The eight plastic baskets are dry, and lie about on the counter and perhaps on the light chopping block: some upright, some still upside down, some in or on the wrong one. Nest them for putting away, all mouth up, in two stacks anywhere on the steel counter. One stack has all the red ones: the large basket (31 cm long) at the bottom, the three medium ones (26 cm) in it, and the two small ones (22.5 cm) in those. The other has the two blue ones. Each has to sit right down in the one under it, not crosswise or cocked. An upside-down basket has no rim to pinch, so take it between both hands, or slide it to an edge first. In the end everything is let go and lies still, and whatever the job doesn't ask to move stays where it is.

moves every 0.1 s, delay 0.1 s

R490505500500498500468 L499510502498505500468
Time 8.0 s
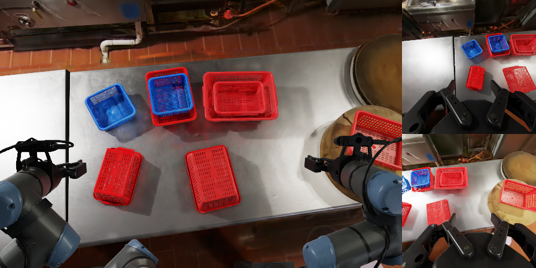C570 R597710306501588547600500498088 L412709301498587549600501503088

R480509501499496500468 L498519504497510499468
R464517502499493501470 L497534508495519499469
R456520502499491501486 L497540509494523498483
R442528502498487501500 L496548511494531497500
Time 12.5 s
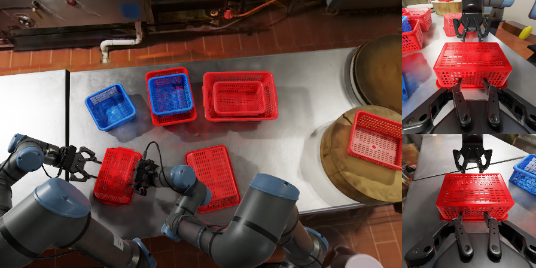C570 R442804310432572513519500598056 L410804316576563485481500402056

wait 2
R499501500 L501500500
R498501500
R498501501 L502500500
R498494500 L502493499
R498487500 L503486499
R498475500499500501500 L503475498498500500500
R498467500498500502500 L503470499496500500500
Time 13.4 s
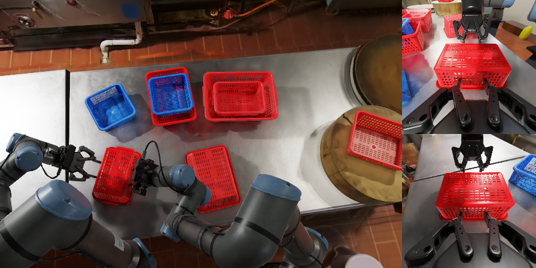C570 R442801310433573512519501598056 L410800316576564485481500402056

R497458499494500505500 L503463498491500499500
R497454498490500506500 L503460497488500498500
R497455497485500509500 L503460496483499497500
R497458497483501510500 L504463495480499496500
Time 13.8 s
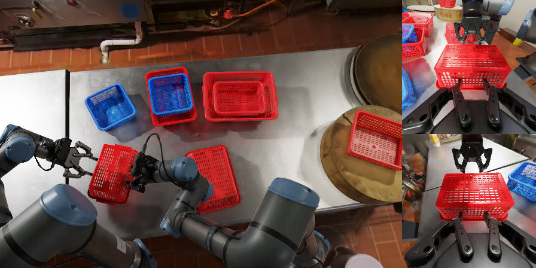C570 R442788309429571506519511598056 L410788316577561479481490402056

R497464497482502512500 L505470495477499495500
R497466497482503511500 L504474495477499495500
R498470498482503511500 L504477495477498495500
R498472497482503510500 L504477495477497494500
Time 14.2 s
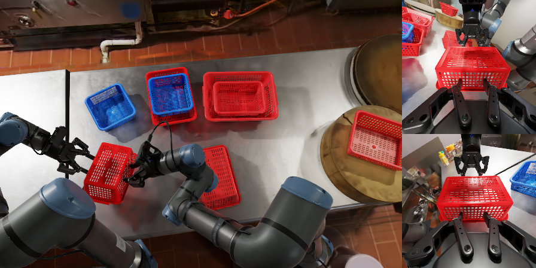C570 R442775308420560491519538590056 L410775314580548464482462409056

R498474497482504510500 L504479495477497494500
R498474497482505509500 L504480495478497493500
R498476497482506509500 L504482496478497494500
R499477497483507508500 L504483496478496494500
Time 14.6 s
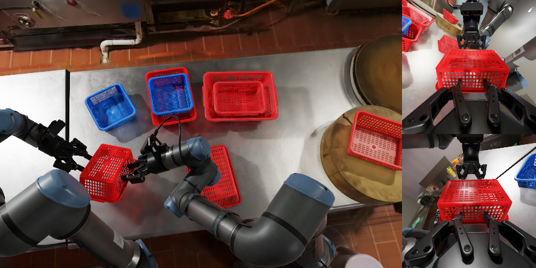C570 R442766307413547484519561577056 L411768313585530457482441422056

R498480497483508508500 L504484496477496494500
R499481497483508507500 L503485496478495494500
R499484497482509507500 L503487497478495494500
R499484497482509506500 L503487497478494495500
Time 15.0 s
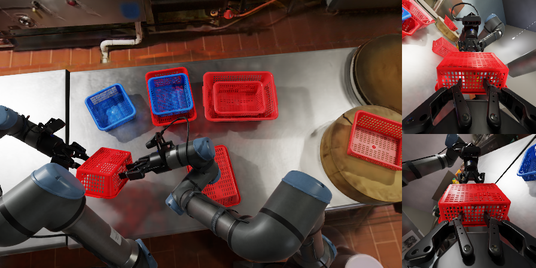C570 R442760306408537484519576563056 L411763311588515456481425437056

R499487497482510506500 L503489498478495496500
R499488497483511506500 L502490498478494496500
R498491497483512506500 L502493498478494497500
R498492497483512505500 L502494497477494497500
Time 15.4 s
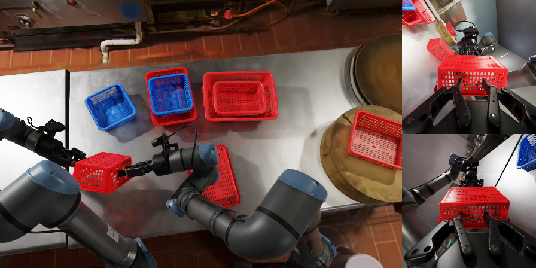C570 R441754305404525490520590539056 L412758310592496462480410461056

R498494498482512505500 L502495498478494499500
R498495499482513504500 L501496499478494499500
R498496499482513504500 L501497500478493501500
R499499498483514504500 L501498500478493501500
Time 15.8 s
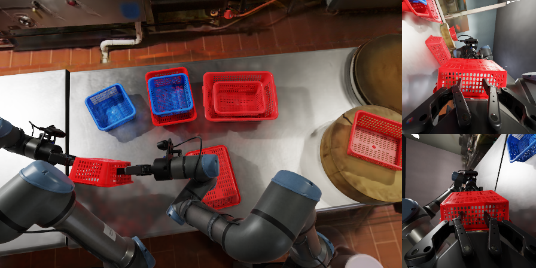C570 R441752304402519501519597514056 L412757310595486471482403485056

R500498500483514504500 L501499500478493502500
R500499500483514504500 L500498500479494503500
R501498500482514503500 L500498500479494505500
R501500499483514503500 L500498500480494505500
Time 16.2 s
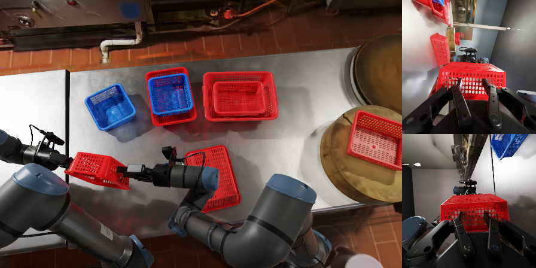C570 R441752304402516515515598490056 L411757310597484484485402511056

R501499500483514503500 L500498500480494507500
R500500500483513503500 L500499500480494507500
R500500500482513502500 L501498500480494509500
R500500500482512502500 L501498501481493509500
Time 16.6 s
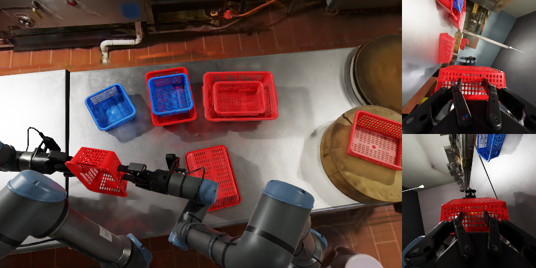C570 R441751304406518527508594466056 L411756310599489495492406534056

R500500500482512502500 L501497500481494510500
R500501500482512502500 L500498500481494510500
R500501499481511501500 L500498500481495511500
R501501499481511501500 L500497500481495512500
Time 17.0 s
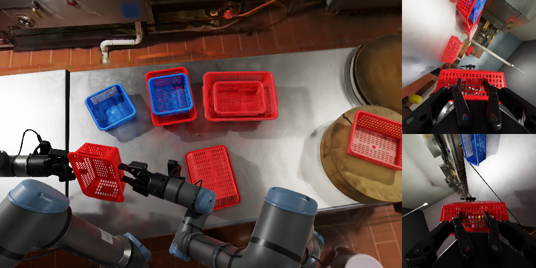C570 R442752305410524537500584445056 L411756310600503504500417555056

R501501499481510500500 L501497500482495513500
R501501499481509500500 L501497500482495513500
R500501500481508500500 L501497500483495513500
R500501499482507500500 L501497500483496512500
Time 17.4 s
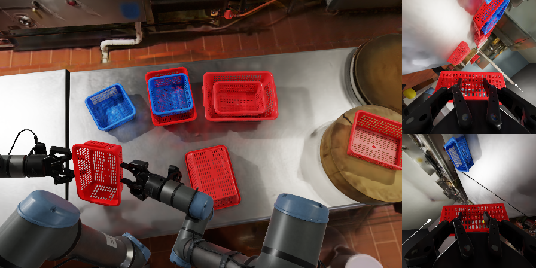C570 R442752305415534540492568427056 L411755311598520508508432573056

R499500500488505500500 L501498500489497508500
R499499499489504500500 L502499500489498508500
R498500500488504500500 L501499499489498509500
R498499499487504500500 L502498499488498509500
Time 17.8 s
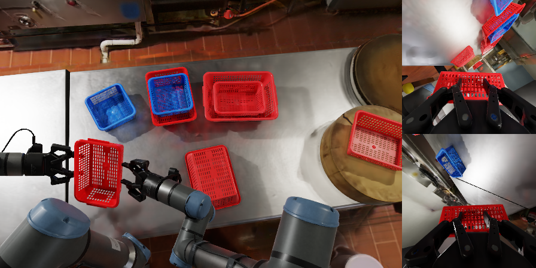C570 R442753305418541540487555417056 L411754311594533507513445583056

R499499500486503500500 L502498499488498509500
R499499500485503500500 L503498500487498509500
R499498500487502500500 L502498500488499508500
R499498499486502499500 L502498499488499509500
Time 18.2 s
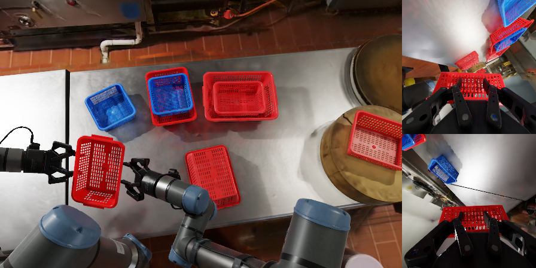C570 R442754305420549535484540410056 L410754311589545504516460590056

R500498499484502499500 L502499499486499510500
R499497499487502499500 L502499500488499508500
R499497500486502500500 L502499500487499508500
R499497500484501499500 L501499500486499509500
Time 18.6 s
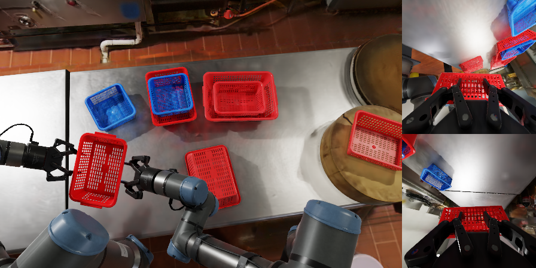C570 R442754305422556529483525405056 L410753311584554498518475595056

R500497500478501498500 L502499500481499512500
R499497501479501498500 L502499501481500512500
R499497501486501499500 L502499501487500507500
R499497501494500500500 L502500500494500503500
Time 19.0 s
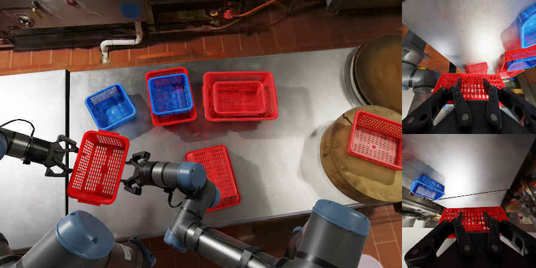C570 R443754305424564515481500402056 L410753311576564486519500598056

R499498500 L502500499
R499498500 L502500499
R499498500
R499498500
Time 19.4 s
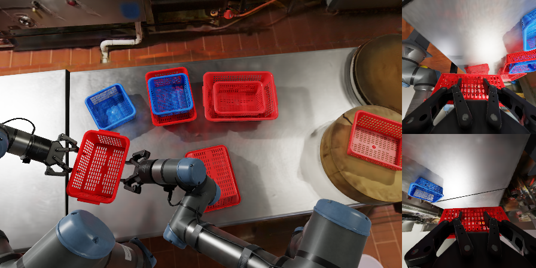C570 R443754305425564514482500402056 L410753311576564486518500598056

R499498500
R499498500
R499498500
R499498500
R499498500
R499498500
R498500502501497501500 L500503498500497499500
R497503504501495501500 L498506497500495499500
R496508507501490501500 L497510495500490499500
R497511508500488500500 L498512494500488500500
R497517510500484500500 L499517491500484500500
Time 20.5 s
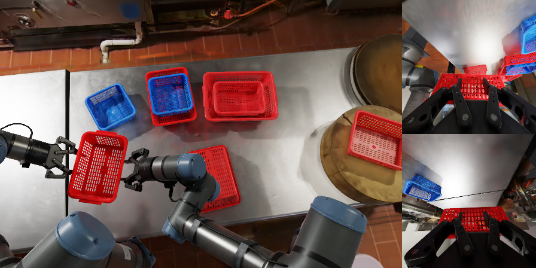C570 R442756307423564506492500400056 L409756310577563494508500600056

R497520511500482500500 L499521489499482500500
R495526513500478501500 L500528487499478499500
R495530514500477500500 L501532486499477499500
R493539515500476500500 L503539486500476499500
